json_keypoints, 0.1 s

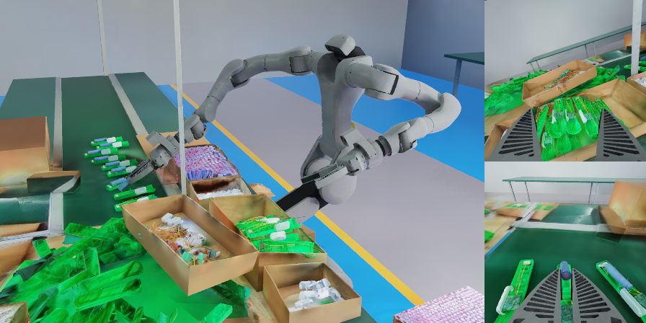R 779 -221 62, 83 5 -56, 7 -100 1, 18. L 312 410 226, 94 -3 -35, -13 -95 -28, 119. Camera 1006 1684 818, -32 -88 -34, -94 34 0
{"right": {"points": [679.4, -227.4, 129.2, 777.5, -202.3, 62.1, 780.0, -239.8, 62.3]}, "left": {"points": [199.3, 413.4, 268.2, 302.9, 344.4, 207.2, 320.7, 476.4, 245.7]}}

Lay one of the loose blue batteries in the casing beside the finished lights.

{"right": {"points": [678.5, -223.2, 115.4, 777.3, -202.5, 48.3, 778.8, -236.4, 48.5]}, "left": {"points": [199.3, 413.4, 268.1, 303.0, 344.4, 207.3, 320.6, 476.5, 245.7]}}
